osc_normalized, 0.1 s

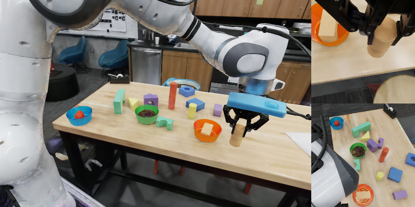R 426 -481 123, 0 0 -100, -1 -100 0, 32. Camera -124 -427 505, 77 39 -50, 45 -89 2

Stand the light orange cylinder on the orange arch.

[0.030, 0.040, 0.018, 0.000, 0.000, 0.000, 1.00]
